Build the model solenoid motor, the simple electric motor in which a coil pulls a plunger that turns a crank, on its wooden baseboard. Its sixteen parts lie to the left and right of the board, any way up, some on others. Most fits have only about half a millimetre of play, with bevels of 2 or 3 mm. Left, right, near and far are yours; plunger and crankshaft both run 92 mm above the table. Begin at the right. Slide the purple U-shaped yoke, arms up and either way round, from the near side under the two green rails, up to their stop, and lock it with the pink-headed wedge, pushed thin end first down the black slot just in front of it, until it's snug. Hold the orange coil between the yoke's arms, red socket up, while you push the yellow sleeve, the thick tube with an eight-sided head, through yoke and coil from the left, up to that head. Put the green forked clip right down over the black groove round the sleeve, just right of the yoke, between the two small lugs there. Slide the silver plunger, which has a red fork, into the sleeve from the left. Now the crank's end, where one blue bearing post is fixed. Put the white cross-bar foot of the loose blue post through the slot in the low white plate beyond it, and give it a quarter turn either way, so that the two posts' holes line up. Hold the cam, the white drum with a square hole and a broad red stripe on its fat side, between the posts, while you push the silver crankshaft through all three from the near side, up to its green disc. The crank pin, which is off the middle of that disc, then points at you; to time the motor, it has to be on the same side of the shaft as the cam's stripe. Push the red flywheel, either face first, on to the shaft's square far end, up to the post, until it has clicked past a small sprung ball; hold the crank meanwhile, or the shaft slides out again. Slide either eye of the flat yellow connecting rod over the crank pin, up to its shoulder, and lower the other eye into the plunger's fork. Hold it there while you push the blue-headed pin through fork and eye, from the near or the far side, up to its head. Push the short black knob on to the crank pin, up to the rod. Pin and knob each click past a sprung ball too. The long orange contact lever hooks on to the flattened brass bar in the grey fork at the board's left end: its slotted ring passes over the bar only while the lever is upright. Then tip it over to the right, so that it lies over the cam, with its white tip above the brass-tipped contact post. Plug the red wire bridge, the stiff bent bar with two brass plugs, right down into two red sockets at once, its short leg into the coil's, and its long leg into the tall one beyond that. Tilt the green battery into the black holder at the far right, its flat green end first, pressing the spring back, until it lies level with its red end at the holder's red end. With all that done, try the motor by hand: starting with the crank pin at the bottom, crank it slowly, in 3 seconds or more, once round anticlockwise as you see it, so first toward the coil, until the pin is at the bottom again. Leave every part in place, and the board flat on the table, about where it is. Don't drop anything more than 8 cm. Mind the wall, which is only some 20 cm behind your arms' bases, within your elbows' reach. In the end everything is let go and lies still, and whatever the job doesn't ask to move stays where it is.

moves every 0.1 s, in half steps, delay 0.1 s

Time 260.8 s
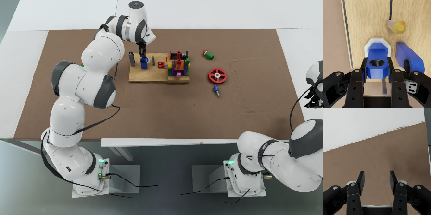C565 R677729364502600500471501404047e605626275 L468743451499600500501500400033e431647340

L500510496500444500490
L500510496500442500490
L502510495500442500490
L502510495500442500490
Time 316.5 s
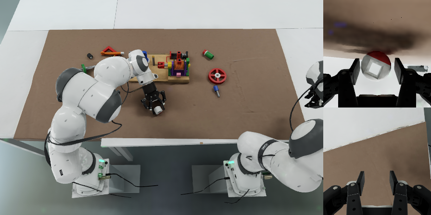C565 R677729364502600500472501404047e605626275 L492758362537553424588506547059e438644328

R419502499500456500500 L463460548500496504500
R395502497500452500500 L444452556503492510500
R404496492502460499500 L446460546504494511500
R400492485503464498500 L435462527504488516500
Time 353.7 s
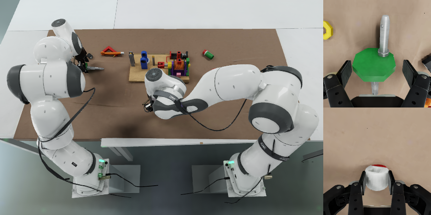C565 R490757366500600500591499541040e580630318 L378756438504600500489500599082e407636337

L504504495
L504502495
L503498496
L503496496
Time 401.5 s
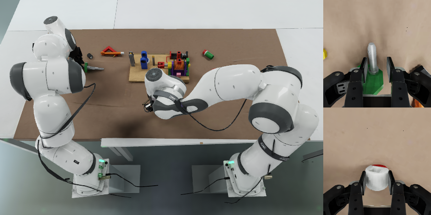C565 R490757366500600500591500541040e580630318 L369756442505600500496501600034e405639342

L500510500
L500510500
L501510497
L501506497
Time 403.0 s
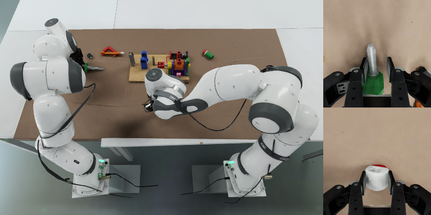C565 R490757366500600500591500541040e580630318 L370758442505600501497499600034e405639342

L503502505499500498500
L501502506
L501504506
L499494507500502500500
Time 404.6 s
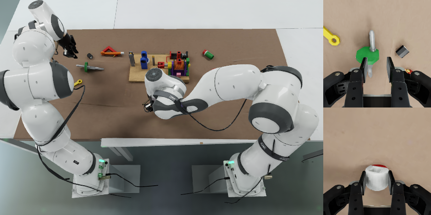C565 R490757366500600500591500541040e580630318 L369733444509600504499496600034e399632332

L493498488491496509500
L495496491494496506500
L495496496496496505500
L495496498
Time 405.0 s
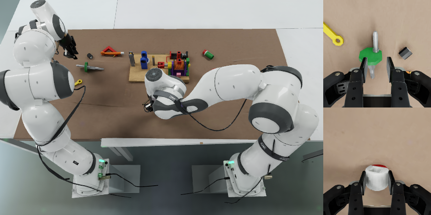C565 R490757366500600500591500541040e580630318 L369733442506600501498499600034e400632332

L495496503
L497498504
L497500504
L497502504
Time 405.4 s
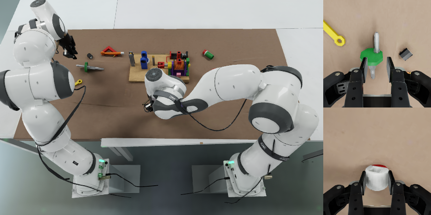C565 R490757366500600500591500541040e580630318 L368732442505600501497500600034e400632331

L499502503
L499504503
L499504503
L499504503
L499502503
hold
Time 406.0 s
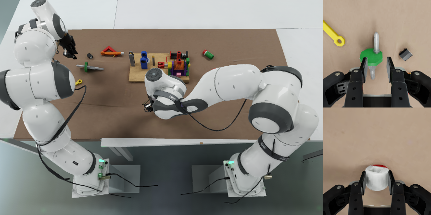C565 R490757366500600500591500541040e580630318 L368733442504600500497500600034e400632332

hold
hold
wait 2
L519512489500500500540
L536522482501500502540
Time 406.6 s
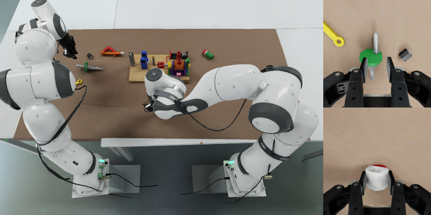C565 R490757366500600500591500541040e580630318 L368733442504600500497500600035e401632332

L538524481501500502540
L543532478501502502535
L541534479503502501522
L534530479504502500510
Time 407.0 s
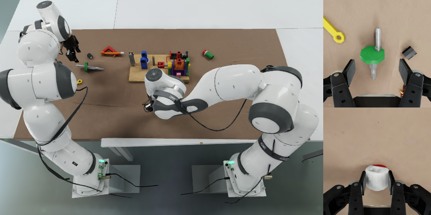C565 R490757366500600500591500541040e580630318 L372735441503600499496501600072e402632332

L527530483
L521526484
L517524486
L514520488
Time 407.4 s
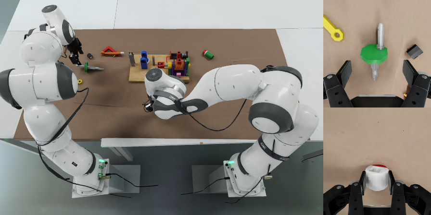C565 R490757366500600500591500541040e580630318 L375740440502600499497502600082e402633332

L515520489
L514522492
L515524494
L515522494
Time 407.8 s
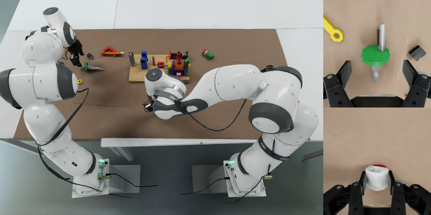C565 R490757366500600500591500541040e580630318 L375742439502600499497501600082e403633332

L513518495
L512514498
L511512499
L511512499
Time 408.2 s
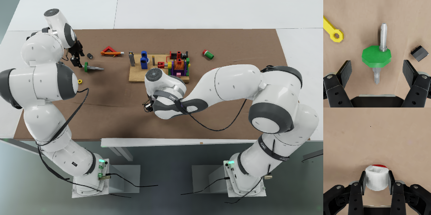C565 R490757366500600500591500541040e580630318 L375743439502600499497501600082e403633332

L512510498
L510506497
L508500498
L506496499
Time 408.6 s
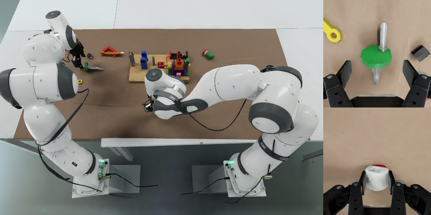C565 R490757366500600500591500541040e580630318 L376745439502600500497500600082e403633332

L503494498
L503494498
L503494498
L503494496
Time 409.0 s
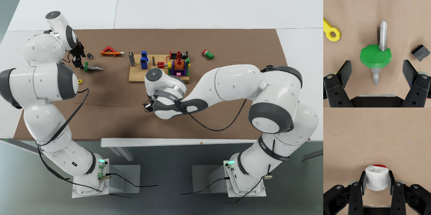C565 R490757366500600500591500541040e580630318 L376746439502600500497500600082e403633332

L503494496
L503496496
L501498497
hold
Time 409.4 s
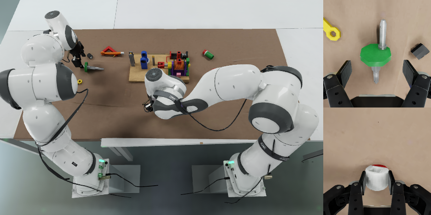C565 R490757366500600500591500541040e580630318 L376745439503600501497499600082e402632331

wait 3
L500516500
L500530500
L498540501
L496538505
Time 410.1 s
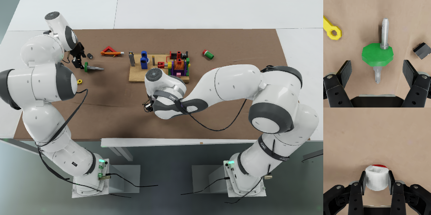C565 R490757366500600500591500541040e580630318 L377746438504600501497499600082e402632331

L493538508
L491536512
L487536514498498505500
L485538515498498505500
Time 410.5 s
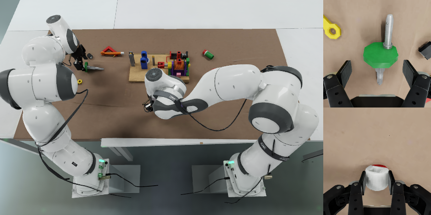C565 R490757366500600500591500541040e580630318 L378749437505600501498499600082e403632331

L485538515498498505500
L485538515499500507500
L485534515499500507500
L485528515
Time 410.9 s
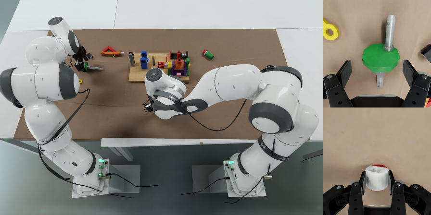C565 R490757366500600500591500541040e580630318 L378752437505600501497499600082e404633333

L485524515
L485520515
L485518515
L484518513
L484518513
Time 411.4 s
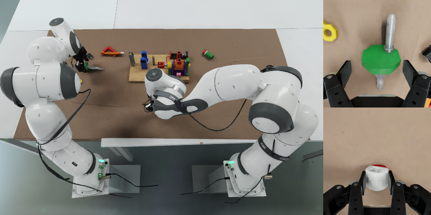C565 R490757366500600500591500541040e580630318 L378753437504600501498499600082e404634334

L486516512
L491512512
L495504512
L497498511
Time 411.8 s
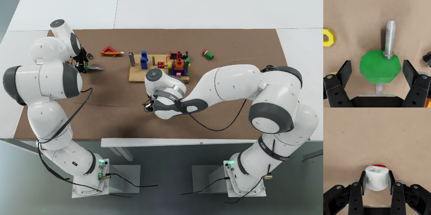C565 R490757366500600500591500541040e580630318 L377756437503600500497500600082e405635335

L499494507
L501494502
L501494497
L502496495
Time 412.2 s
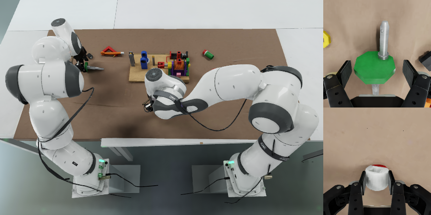C565 R490757366500600500591500541040e580630318 L376756439502600501497499600082e406635337

L502498495
L503498494
L503498496
L503498496
L502496499
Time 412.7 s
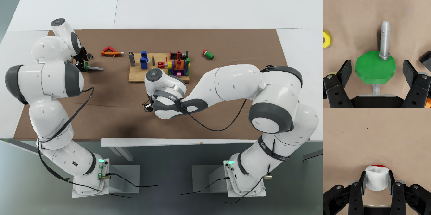C565 R490757366500600500591500541040e580630318 L376756439502600500497500600082e405635337

L502496499
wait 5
L501498497501500497460
L501498497501500497460
L501498497499500498460
